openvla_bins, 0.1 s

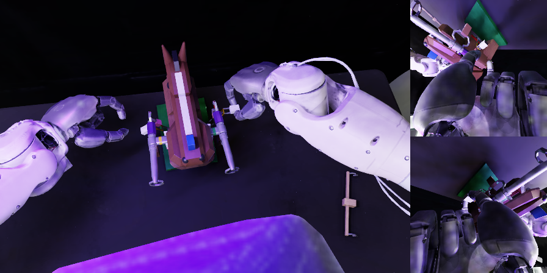R 68 -63 767, -19 44 88, 17 90 -41, 13, tips -45 -81 192, -43 -105 197, -27 -77 97, -7 -80 92, 12 -87 82. L -179 -27 733, 62 19 76, -23 -88 41, 26, tips -47 74 189, -45 113 194, -27 81 96, -7 82 90, 12 88 79. Camera 798, 0 -42 -91

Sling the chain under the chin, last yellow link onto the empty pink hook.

127 128 128 128 128 128 0 128 128 128 128 128 128 128 128 128 128 128 128 128 128 128 128 128 128 128 128 128 76 128 128 128 128 128 128 128 128 128 128 128 128 128 128 128
